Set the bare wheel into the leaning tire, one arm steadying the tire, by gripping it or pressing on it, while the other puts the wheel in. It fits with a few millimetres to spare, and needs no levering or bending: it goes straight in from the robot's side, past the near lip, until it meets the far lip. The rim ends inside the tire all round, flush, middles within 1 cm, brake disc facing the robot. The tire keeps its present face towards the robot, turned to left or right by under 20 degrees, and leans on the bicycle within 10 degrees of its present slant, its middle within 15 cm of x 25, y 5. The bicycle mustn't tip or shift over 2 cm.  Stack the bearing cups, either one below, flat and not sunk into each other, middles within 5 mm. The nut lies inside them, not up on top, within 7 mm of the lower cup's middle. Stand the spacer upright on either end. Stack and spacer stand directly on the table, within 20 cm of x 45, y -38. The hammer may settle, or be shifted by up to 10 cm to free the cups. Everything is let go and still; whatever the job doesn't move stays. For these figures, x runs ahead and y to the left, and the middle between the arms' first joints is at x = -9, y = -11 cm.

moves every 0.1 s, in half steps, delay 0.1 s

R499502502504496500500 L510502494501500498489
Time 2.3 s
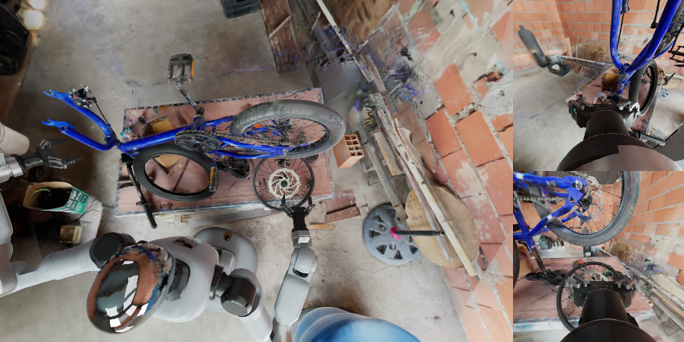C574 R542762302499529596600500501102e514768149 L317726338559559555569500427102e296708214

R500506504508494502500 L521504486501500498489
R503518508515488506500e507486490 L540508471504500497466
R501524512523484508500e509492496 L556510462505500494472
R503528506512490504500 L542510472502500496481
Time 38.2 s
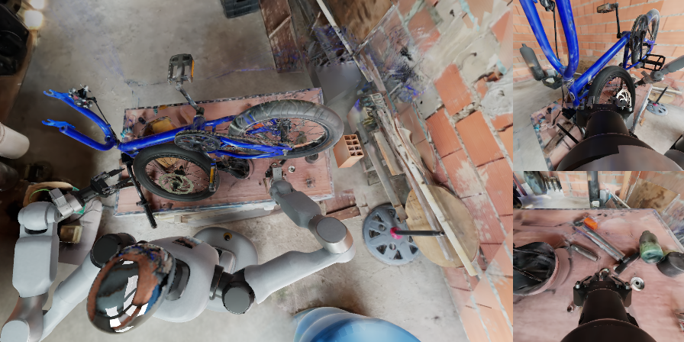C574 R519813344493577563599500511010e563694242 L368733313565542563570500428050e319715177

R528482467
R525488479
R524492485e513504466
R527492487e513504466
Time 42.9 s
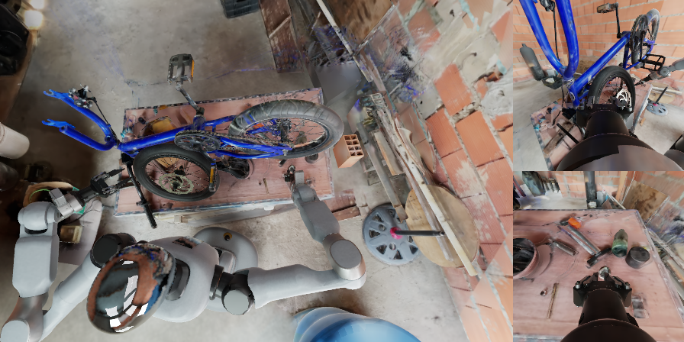C574 R542808338493577564599500511016e569693224 L368733313565542563570500428050e319715177

R463480446500502500500
R439492452499504502505
R427498466499504502505
R427500475500504500500
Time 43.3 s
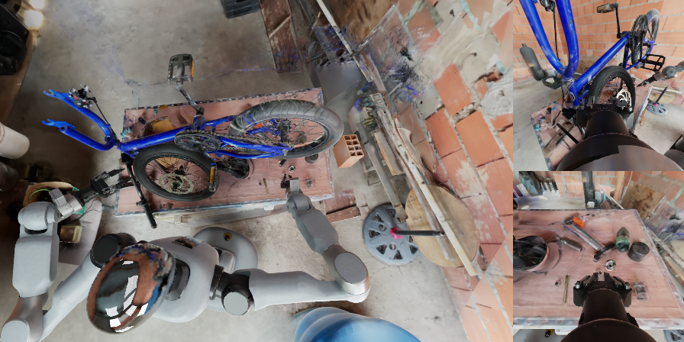C574 R532806329496577564600500506020e570693218 L368733313565542563570500428050e319715177

R426500477500502500506
R422502477501502503505e500512522
R425502479501504503500e498512526
R426504473
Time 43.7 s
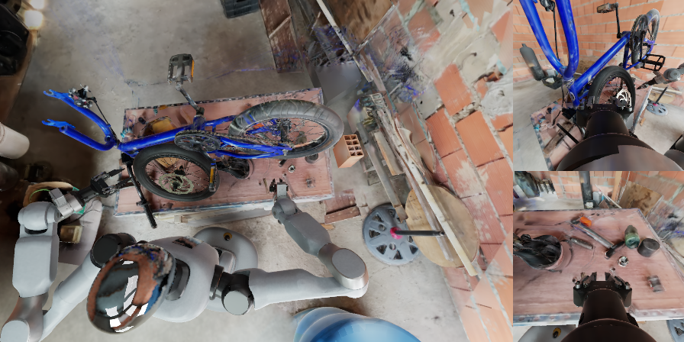C574 R520806325499576564600500502025e569694222 L368733313565542563570500428050e319715177

R431502473
R441502474500500500500
R455502479
R460502481
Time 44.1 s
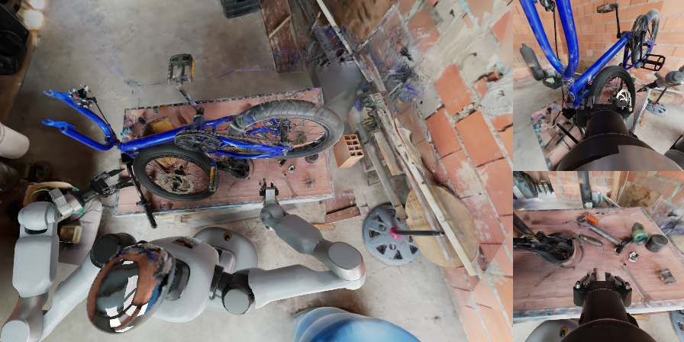C574 R511807321499576565600500501025e569695227 L368733313565542563570500428050e319715177

R468500483
R473500486
R479500489
R483500493
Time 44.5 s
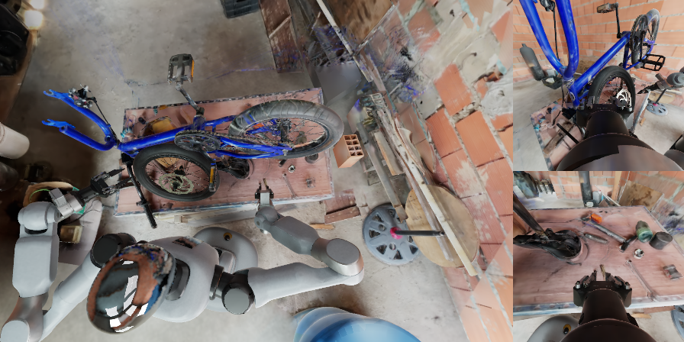C574 R506807317499576564600500501025e568696229 L368733313565542563570500428050e319715177

R485498494
R485498494
R483498493
R485500494
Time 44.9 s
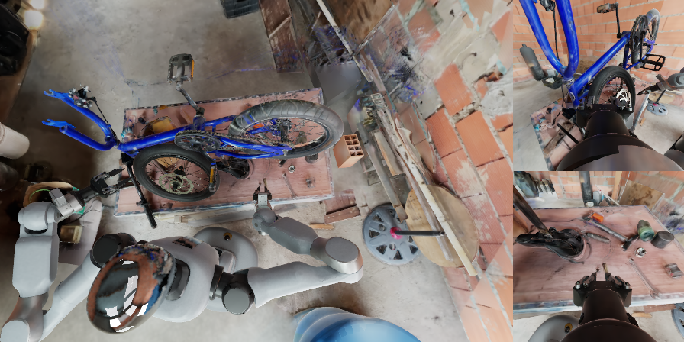C574 R504807316499576564600500501025e568696230 L368733313565542563570500428050e319715177

R488500496
R493498501
R496496503
R496498503
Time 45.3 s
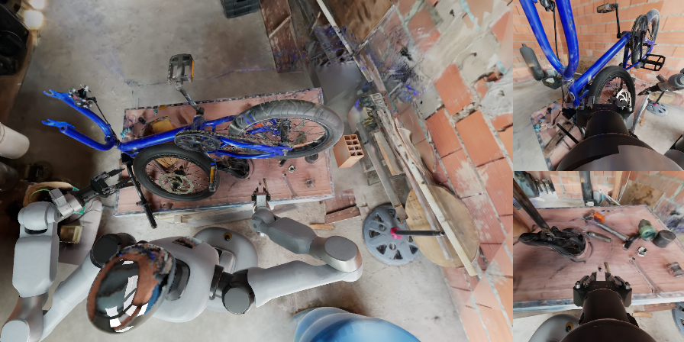C574 R503807316499577564600500502025e568697231 L368733313565542563570500428050e319715177

hold
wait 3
R500502504
R498506508
R499514515
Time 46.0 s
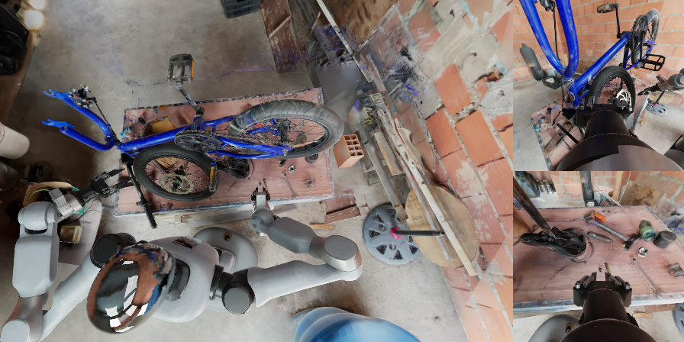C574 R502808317499576565600500502025e567697233 L368733313565542563570500428050e319715177

R499522520
R500522521
R500520518
R500518513
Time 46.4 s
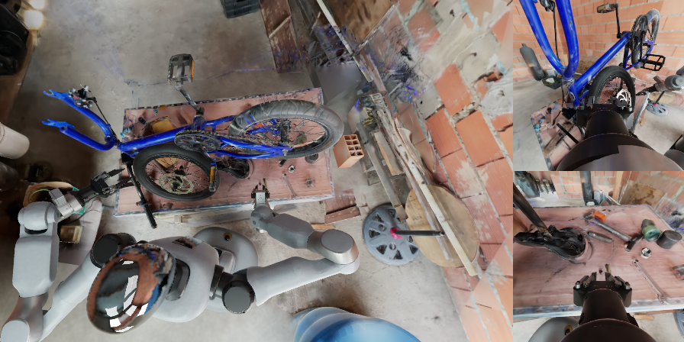C574 R502811320499576565600500502025e566698237 L368733313565542563570500428050e319715177

R499518511
R501512507
R500508504
R501504503
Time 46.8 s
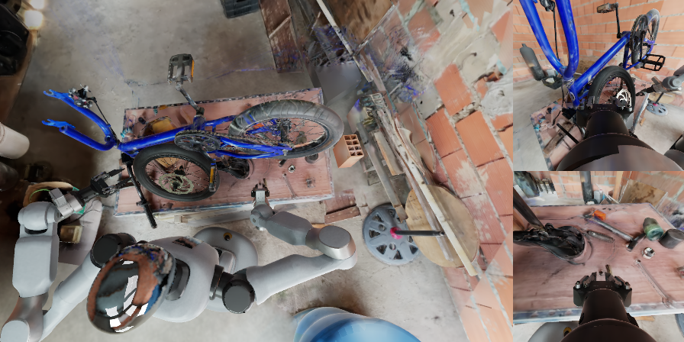C574 R502814322499576565600500502025e566700240 L368733313565542563570500428050e319715177

hold
R499500502497500501494
R500500500497500501494
R501498503500498500488
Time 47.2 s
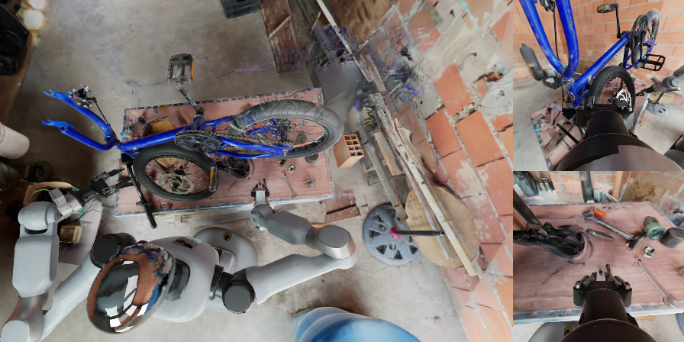C574 R502814322499577564600500502021e565700240 L368733313565542563570500428050e319715177

R500500500500500500488
R503502499500500500490
R501502498500500500492
R501502498500500500495
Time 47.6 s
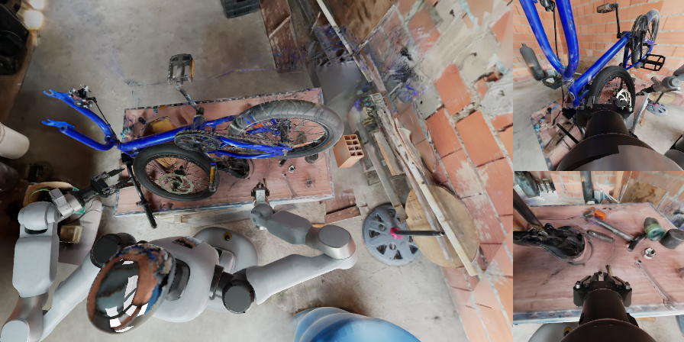C574 R502814322498577564600500502013e565699240 L368733313565542563570500428050e319715177

R501502498500500500495
R501492498500500500504
R501484498
R517470507
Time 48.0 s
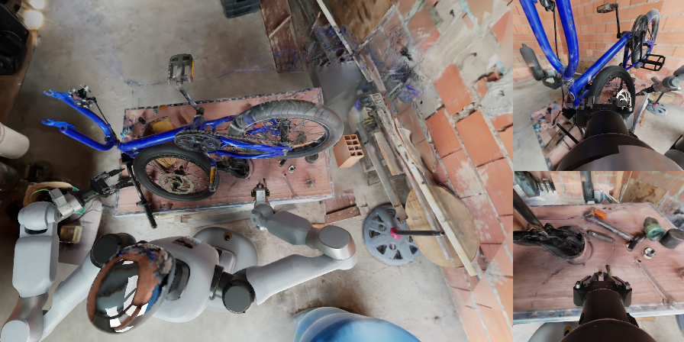C574 R503812322498577564600500502013e566698236 L368733313565542563570500428050e319715177

R534462513
R557468521
R568480525
R567486524
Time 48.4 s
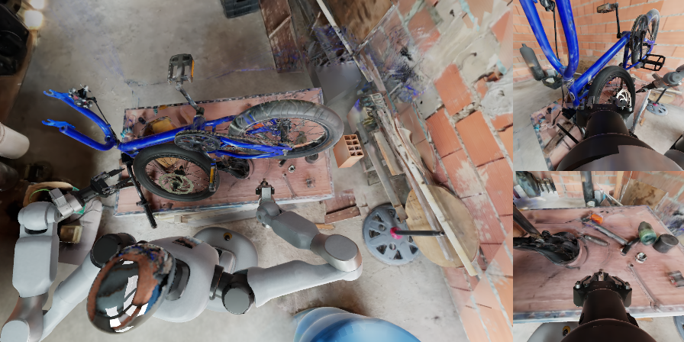C574 R513808325498577564600501503013e568695229 L368733313565542563570500428050e319715177

R567490524
R571496524
R576498524
R569498523
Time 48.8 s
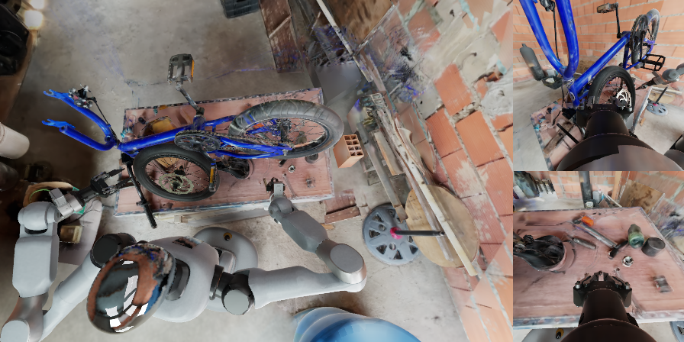C574 R524807328498577564600501503013e569694223 L368733313565542563570500428050e319715177

R560498520
R552498518
R540498514
R532498512
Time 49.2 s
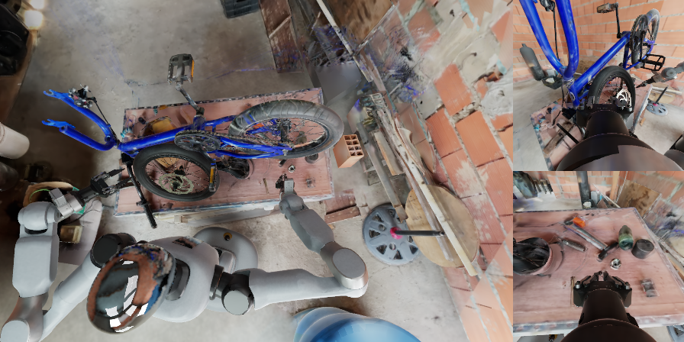C574 R534807332498577564600501502013e570694220 L368733313565542563570500428050e319715177

R521498507
R517498507
R515498506
R517498507
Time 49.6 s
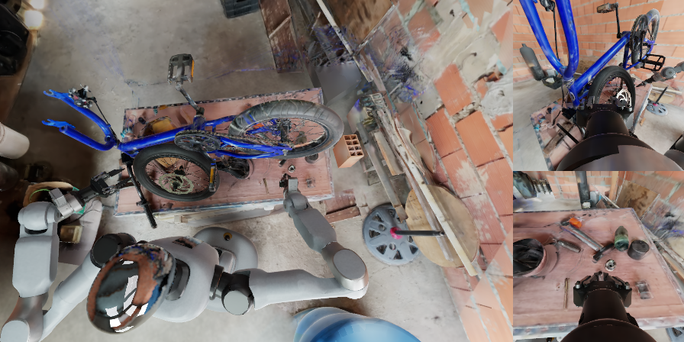C574 R538807333498577564600500502013e570694219 L368733313565542563570500428050e319715177

R517498507
R517498507
R515498506
R509498505
